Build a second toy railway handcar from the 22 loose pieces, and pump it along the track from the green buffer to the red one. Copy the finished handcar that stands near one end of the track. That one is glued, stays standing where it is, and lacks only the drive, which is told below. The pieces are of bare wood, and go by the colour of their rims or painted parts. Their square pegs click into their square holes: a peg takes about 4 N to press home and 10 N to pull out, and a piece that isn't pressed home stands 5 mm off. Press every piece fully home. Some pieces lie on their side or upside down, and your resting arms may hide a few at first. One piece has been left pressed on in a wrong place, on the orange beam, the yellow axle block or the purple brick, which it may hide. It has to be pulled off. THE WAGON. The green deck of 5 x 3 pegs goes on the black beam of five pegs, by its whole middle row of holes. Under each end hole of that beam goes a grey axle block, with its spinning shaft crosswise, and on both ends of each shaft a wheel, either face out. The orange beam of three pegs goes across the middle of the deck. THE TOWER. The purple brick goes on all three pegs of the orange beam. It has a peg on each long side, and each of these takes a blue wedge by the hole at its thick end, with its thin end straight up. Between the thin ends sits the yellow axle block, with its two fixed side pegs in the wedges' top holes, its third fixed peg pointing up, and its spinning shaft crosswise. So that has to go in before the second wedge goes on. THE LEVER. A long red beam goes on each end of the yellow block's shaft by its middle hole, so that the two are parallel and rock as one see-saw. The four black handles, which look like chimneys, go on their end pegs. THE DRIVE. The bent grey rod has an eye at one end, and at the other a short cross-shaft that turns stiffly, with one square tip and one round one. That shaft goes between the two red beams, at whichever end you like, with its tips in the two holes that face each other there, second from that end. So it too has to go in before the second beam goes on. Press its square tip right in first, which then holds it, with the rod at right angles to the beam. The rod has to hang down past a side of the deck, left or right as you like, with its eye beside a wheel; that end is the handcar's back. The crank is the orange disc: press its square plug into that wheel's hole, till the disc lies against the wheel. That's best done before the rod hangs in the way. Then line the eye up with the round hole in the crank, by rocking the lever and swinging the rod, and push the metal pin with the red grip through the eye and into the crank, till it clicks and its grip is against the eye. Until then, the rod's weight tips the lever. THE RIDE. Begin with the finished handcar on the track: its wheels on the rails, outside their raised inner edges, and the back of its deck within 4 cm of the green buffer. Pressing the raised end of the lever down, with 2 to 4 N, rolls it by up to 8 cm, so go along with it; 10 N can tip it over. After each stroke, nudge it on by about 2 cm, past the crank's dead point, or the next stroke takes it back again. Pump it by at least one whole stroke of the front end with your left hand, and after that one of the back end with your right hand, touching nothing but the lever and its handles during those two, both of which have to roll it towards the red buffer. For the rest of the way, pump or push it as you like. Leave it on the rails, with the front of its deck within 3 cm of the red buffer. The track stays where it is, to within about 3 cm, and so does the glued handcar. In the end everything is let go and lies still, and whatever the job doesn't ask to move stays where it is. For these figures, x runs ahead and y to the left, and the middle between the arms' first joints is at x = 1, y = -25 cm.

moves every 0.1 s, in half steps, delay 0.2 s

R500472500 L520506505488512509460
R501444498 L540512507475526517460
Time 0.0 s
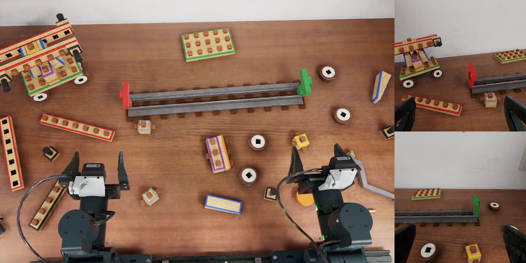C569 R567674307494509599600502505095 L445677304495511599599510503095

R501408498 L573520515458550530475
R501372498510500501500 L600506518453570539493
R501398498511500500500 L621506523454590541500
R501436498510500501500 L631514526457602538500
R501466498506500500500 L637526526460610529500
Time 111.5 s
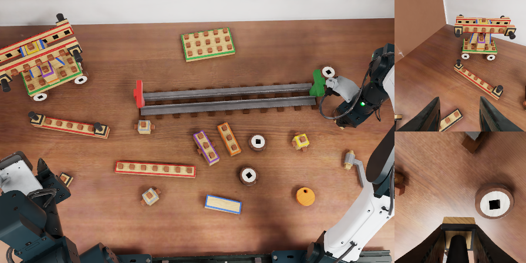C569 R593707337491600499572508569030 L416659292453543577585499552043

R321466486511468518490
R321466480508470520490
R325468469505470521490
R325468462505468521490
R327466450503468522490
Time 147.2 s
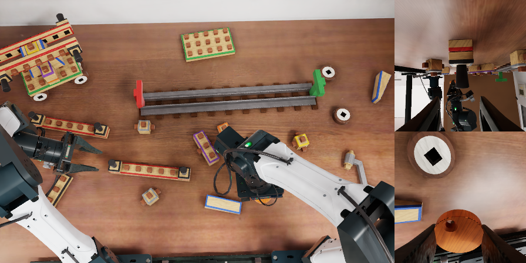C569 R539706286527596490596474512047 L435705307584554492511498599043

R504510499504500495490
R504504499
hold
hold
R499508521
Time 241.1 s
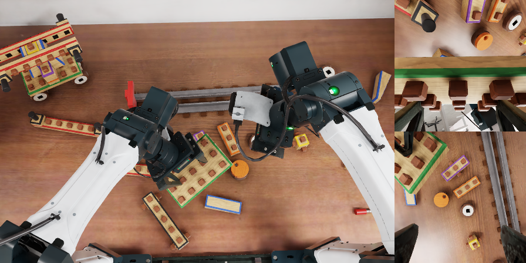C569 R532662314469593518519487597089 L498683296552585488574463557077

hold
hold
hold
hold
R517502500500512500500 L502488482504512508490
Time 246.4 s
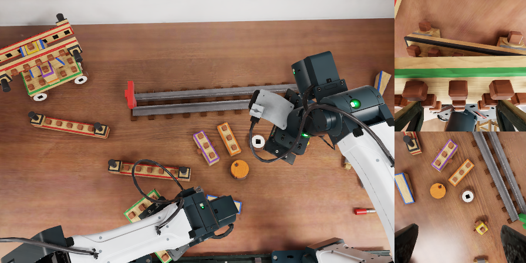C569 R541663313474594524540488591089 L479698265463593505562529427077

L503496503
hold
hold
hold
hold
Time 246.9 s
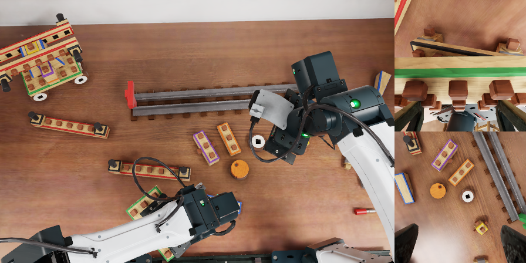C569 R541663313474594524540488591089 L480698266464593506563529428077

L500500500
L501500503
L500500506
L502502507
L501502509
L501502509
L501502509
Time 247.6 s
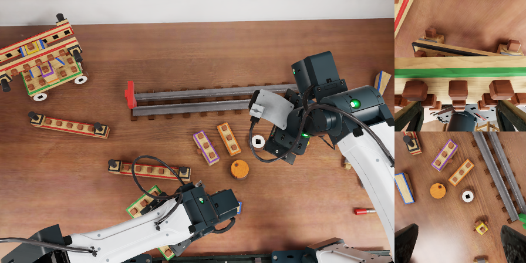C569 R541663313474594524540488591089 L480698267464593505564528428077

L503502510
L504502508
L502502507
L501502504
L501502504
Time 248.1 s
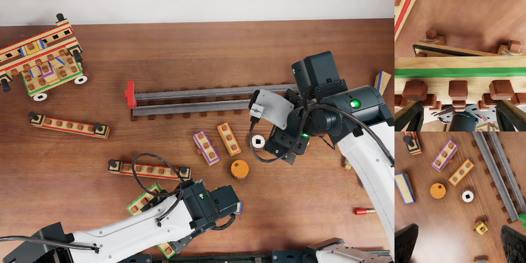C569 R541663313474594524540488591089 L480698268464593504564528428077

L501502504
L501502504
hold
hold
hold
hold
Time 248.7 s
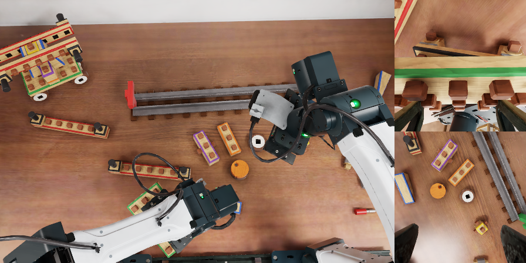C569 R541663313474594524540488591089 L480698269465593505563528428077

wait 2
L499506502489496500490
L499512504480492502490
L501516504471494503490
L504516499468500501490
L503518499468502500490
L503518497470502496490
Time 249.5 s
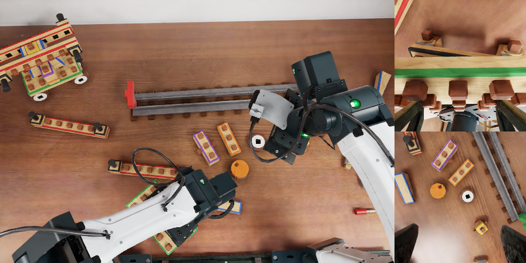C569 R541663313474594524540488591089 L480699271462592494565522428077

L501518496470502496490
L504518495472502496490
L504518495473502497490
L505516493477502498490
L503514491479502499490
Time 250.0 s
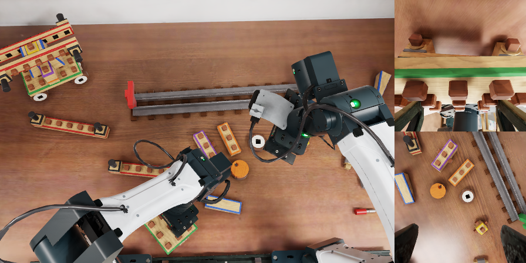C569 R541663313474594524540488591089 L480702272463590478565509425077

L503514491481500500490
L503512491482500502490
L504512489483498505490
L513524494487498502490
L520536498492498497490
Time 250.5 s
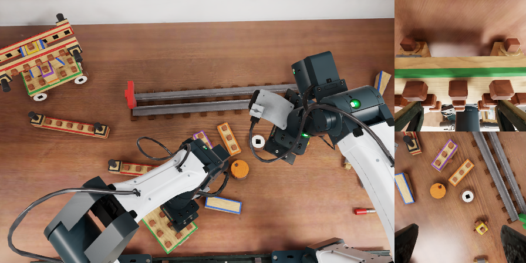C569 R541663313474594524540488591089 L480704273461587471564503423077

L520538496493496495490
L522544499499496491490
L523550500500496487490
L525554500503496486490
L523550500502496488490
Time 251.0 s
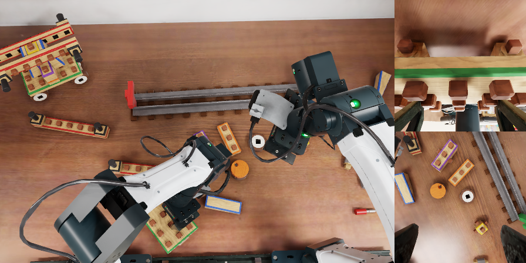C569 R541663313474594524540488591089 L480705273460586469564502423077

L523548500501494492490
L525548500500492494490
L523548500501494492490
L522546499501494490490
L520544496504494489490
L519544494506494487490
L521544495505494491490
L523546495502492494490
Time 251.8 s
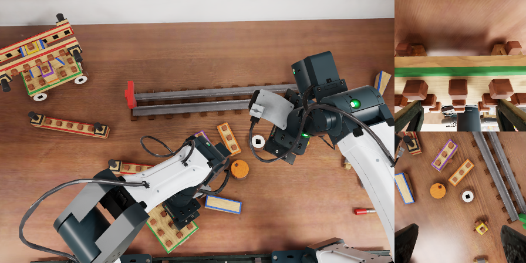C569 R541663313474594524540488591089 L480705274462587469563500422077

L522546497499492496490
L522548499500492494490
L522548499500492494490
L522546499500492494490
L522546499500492494490
L522546497500492494490
L522548497500494494490
L522546497500494494490
L522546497500492494490
L522548497500492494490
L513532492498494499490
L503516484495494502490
L500508483494494504490
L494500481494494506490
L496502482494494506490
L498504482494494504490
L500504483494494504490
L500504483494494504490
L500504483494494504490
L500504483494494504490
L497504484494494504490
L496504486495496502490
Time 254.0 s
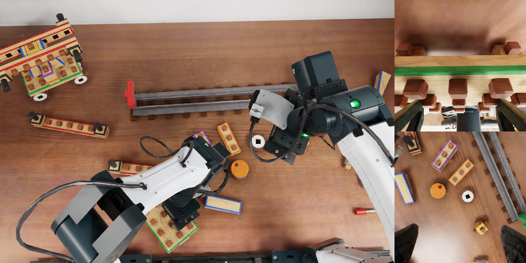C569 R541663313474594524540488591089 L480705274462587469564500423077

L498504487495496502490
L498504487495496502490
L498504489495498502518
L498504489495498502518
L498504489495498502515
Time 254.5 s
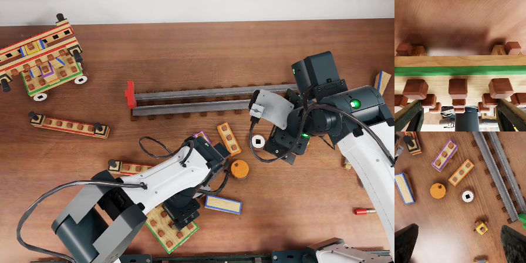C569 R541663313474594524540488591089 L480705273462587468565501424078

L499500491
L498498493
L498498493
R527504497499520502500 L509476505
R551510492499540504500 L520452515
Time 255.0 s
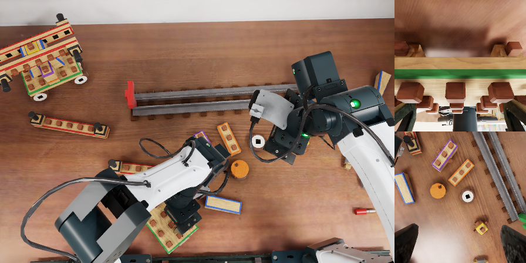C569 R541663313474594524540488591089 L480706272461586466566500425093

R584516483498570506500 L554436551506504487500
R605520477499590508500 L584434582514506479500
R602522474497592508500 L600456607517512470500
R591522475497588508500 L607478620516518465500
R556516486499560504500 L606494628518524462500
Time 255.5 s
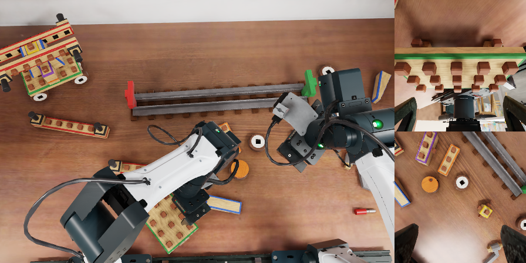C569 R556667309482593533572490568089 L490695281465588469565499424093

R530510493497536501500 L599502634518524460500
R515504501498518499500 L594504643522526461500
R512504502498512499500 L589506645524528462500
R510502501500508500500 L582512641524530466500
R510504501499506497500 L574514634526530469500
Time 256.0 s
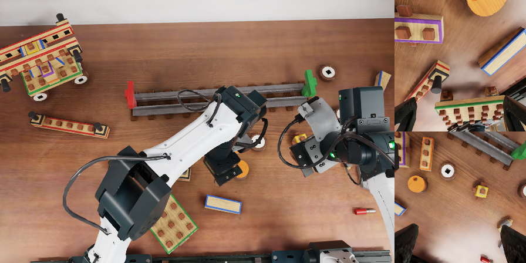C569 R562669307488593536586492550089 L511696306485598485554495416093

R506502500 L557528611521526476500
R504502501 L542538587517520481500
L521542554510514489500
L510540533506510494500
L502524520503506497500
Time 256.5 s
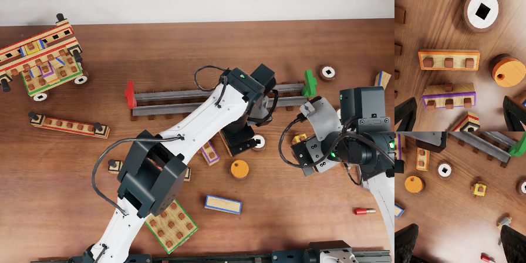C569 R563669307490593536588491548089 L523704325499600498543499410093

L494518513
L494512511
L494510513
L494510513
L495508513
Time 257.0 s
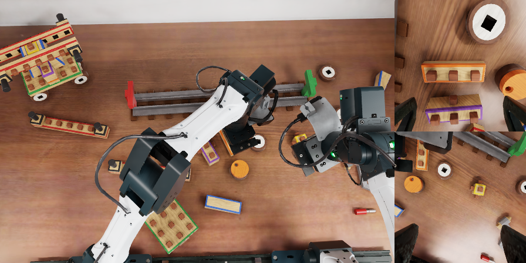C569 R563669307490593536588491547089 L523706326500600499541499409093

L495508509
L498504506
hold
hold
hold
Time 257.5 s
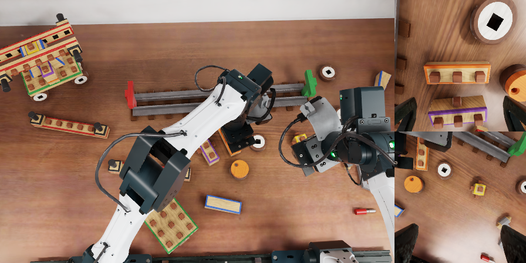C569 R563669307490593536588491547089 L523707327500600499540499408093

hold
L499516504
L499530504
L496530501
L495530496
L497526497
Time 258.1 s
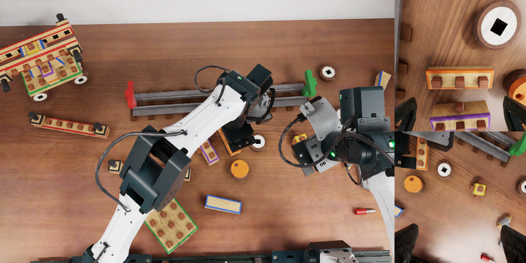C569 R563669307490593536588491547089 L523710328501600500540500408093

L499524497
L497520497
L497518497
L497516497
L497516497
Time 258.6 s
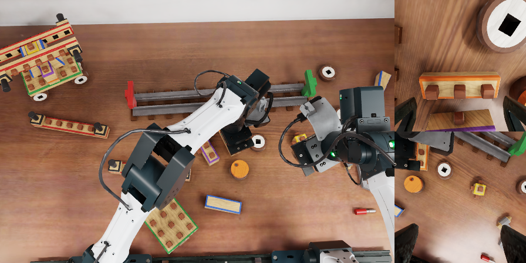C569 R563669307490593536588491547089 L523715328501600500540500408093

L497516497
L497516497
L497512497
L497508497
L497504497
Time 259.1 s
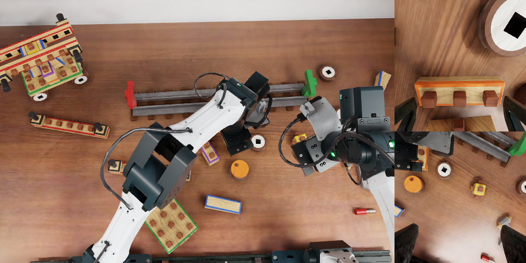C569 R563669307490593536588491547089 L523717328501600500540500408093

L497504497
L499502497
hold
hold
hold
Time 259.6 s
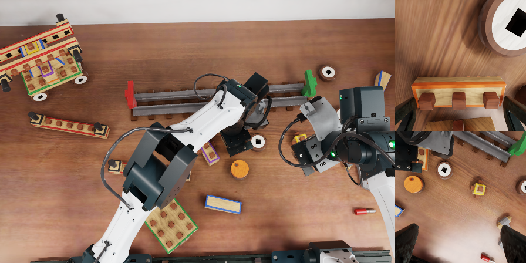C569 R563669307490593536588491547089 L523718328500600500540499408093

L500500500500500500460
L500500500500500500460
L500500500500500500460
L500500500500500500460
L500500500500500500460
hold
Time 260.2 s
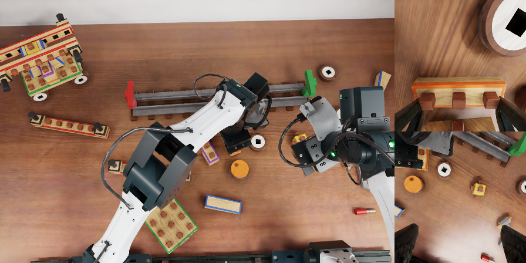C569 R563669307490593536588491547089 L523718328500600500540499408077

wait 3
L500472500
L498446499
L482408485498518499490
L472374482498534493490
L446362460493560489490
L432356447492580480490
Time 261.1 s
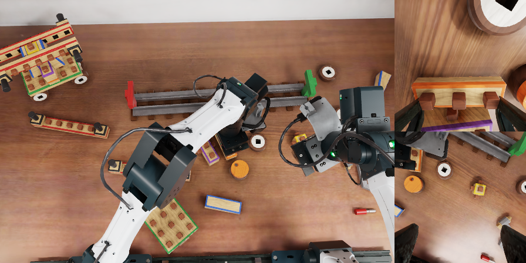C569 R563669307490593536588491547089 L517714322493599490535493407077

L413378421486594478490
L406406404480602478490
L407430391475606474490
L409440386473608469490
L417452384475604464490
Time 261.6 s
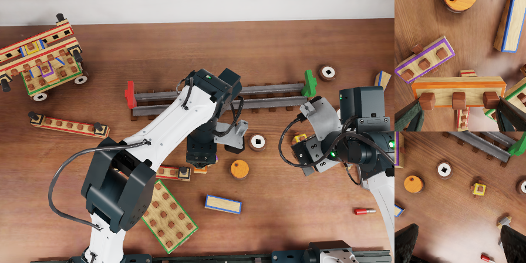C569 R563669307490593536588491547089 L498695305493597476485476404077

L425462387476598460490
L441484401480584461490
L454502418483570462490
L477518452491548471490
L495528479498528480490
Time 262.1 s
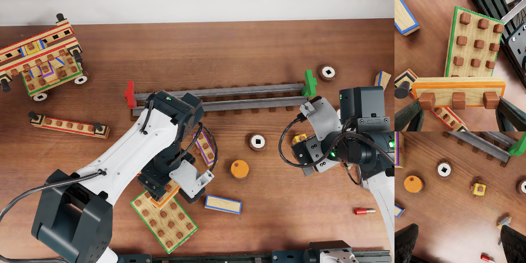C569 R563669307490593536588491547089 L481691283493591460434465434077

L505516493503514486490
L502500494501508490490
L503492497503504492490
L503490497502502494490
L503492497
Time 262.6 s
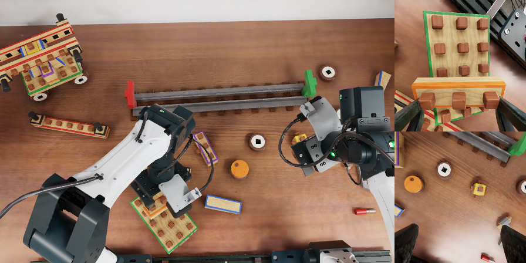C569 R563669307490593536588491547089 L479696281494591458424469443077

L503492497504500495490
L503492499
L502492501
L502494501
hold
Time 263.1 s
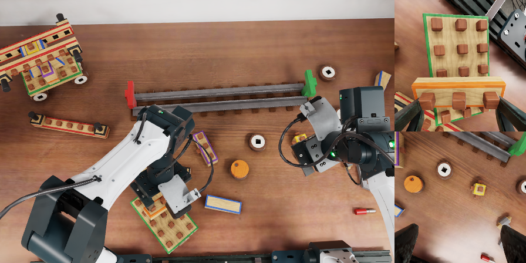C569 R563669307490593536588491547089 L480695280496591459423471443077

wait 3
L499504497498500499490
L497510497
L496510492
L498506489
L498502487
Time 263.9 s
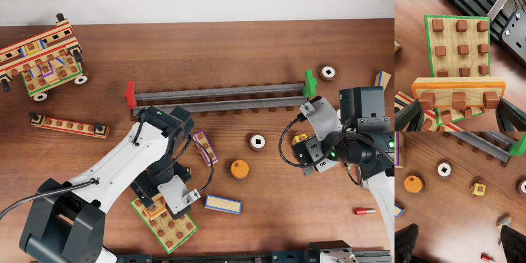C569 R563669307490593536588491547089 L479696280497591459423472443077

L500502487
L500502487
L500502487
L501502490
L502502494
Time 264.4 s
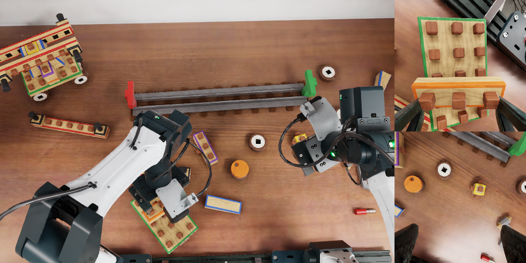C569 R563669307490593536588491547089 L479696278497591459423472443077

L501502496
L503502497
L503500497
L503500497
L501500496
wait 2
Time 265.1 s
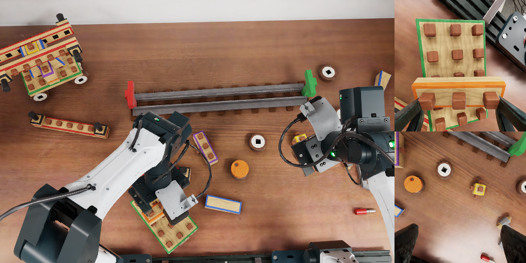C569 R563669307490593536588491547089 L479696277497591459423472443077

hold
L499502496
L500502494
L499502491
L501500492
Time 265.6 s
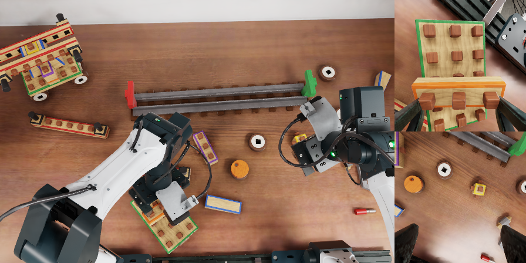C569 R563669307490593536588491547089 L479696277497591459424471442077

L501500492
L499500491
L500502489
L498502487
L499502491
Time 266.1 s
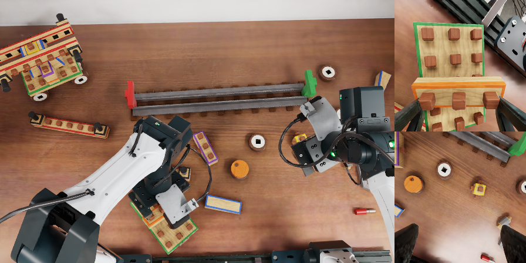C569 R563669307490593536588491547089 L479697275497591460424472442077

L500500494
hold
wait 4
L499504496510502497490
L498506493521506495490
L496506492527504497490
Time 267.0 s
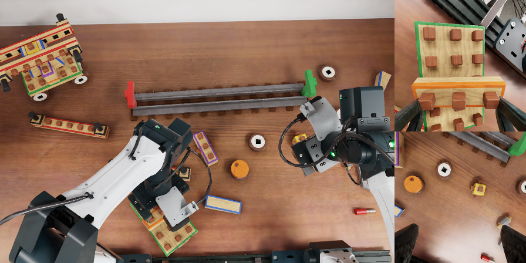C569 R563669307490593536588491547089 L479697274498592461423473442077

L494506494528502499490
L492508497527498501490
L490508499527498503490
L489508500523496502490
L487508500521496501490
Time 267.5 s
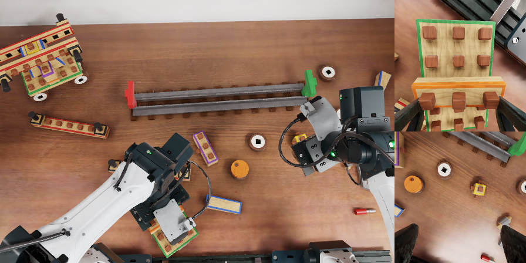C569 R563669307490593536588491547089 L479698272503598479420489441077

L489508502520496503490
L489510500518496504490
L489510500515496505490
L489512500513494506490
L491512501511494510490
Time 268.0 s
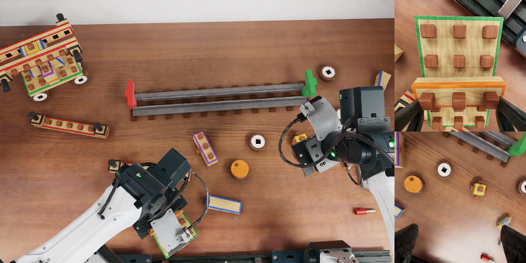C569 R563669307490593536588491547089 L479699271505600493420500440077

L491514501511494512490
L487524495505494515490
L480534491500494517490
L480534491499492516490
L475530491495494515490
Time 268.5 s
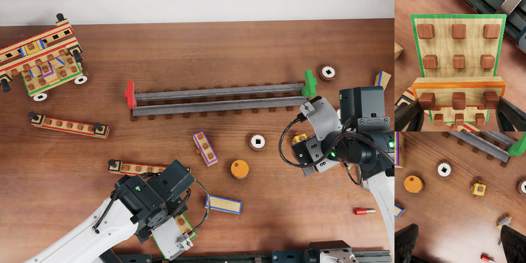C569 R563669307490593536588491547089 L479700270503600500420502440077

L470536489490494516490
L467538486488494517490
L466532488487496514490
L465532490487496514490
L466532488488496515490
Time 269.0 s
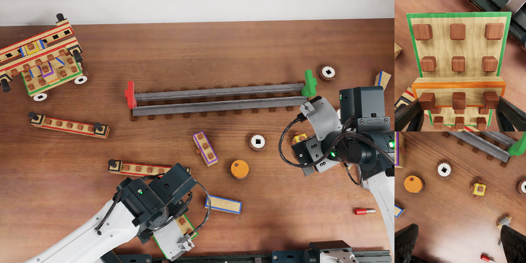C569 R563669307490593536588491547089 L479701271503600501420503440077

L469532485492496516490
L472532484493496519490
L474530483495496521490
L470530488493494521490
L470528489489494519490
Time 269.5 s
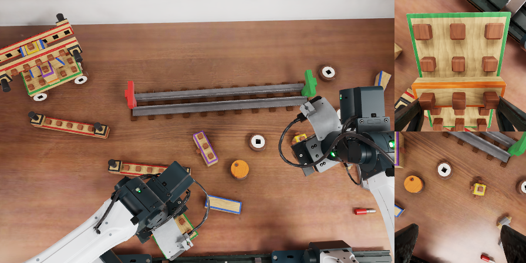C569 R563669307490593536588491547089 L479701270504600501420503440077

L470530489488494517490
L470530488488496515490
L472526488491496514490
L472526488491496514490
L472526488491496514490
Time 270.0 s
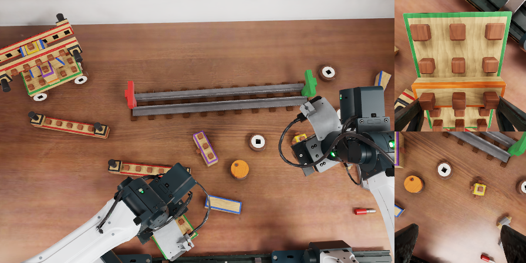C569 R563669307490593536588491547089 L479702270502600500420502440077

L472526488491496514490
L472526488491496514490
L472526488491496514490
L472526488491496514490
L472526488491496514490
L469530487490496516490
L464534483488496517490
L464536481487496519490
L464534483489496519490
L465532484490496518490
L465532484490496518490
L465532484490496518490
L465532484490496518490
L465532484490496518490
L465532484490496518490
L465532484490496518490
L465532484490496518490
L465532484490496518490
L477520494494496513490
L489508502498496506490
L492504504499496504490
L497500509500496500490
L497502508
L497502508
L495502507
L495502507
L497502508
L497502508
L495502507
L495502507
R500500500500500500478 L495502507499496504519
R500500500500500500478 L497502508501496504519
R500500500500500500490 L497502508501498504516
L498498506
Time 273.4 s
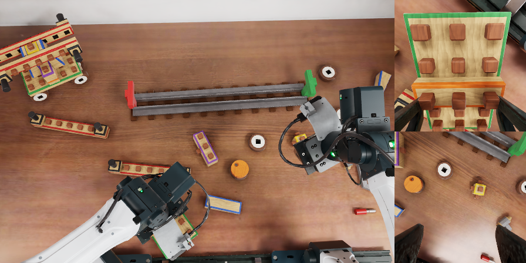C569 R563669307490593536588491547068 L478702270502600499421501439093

L500496506
L500496506
R476508513493500502500 L500476506
R454516528486500504500 L500458506
R415530544478500503500 L505438510
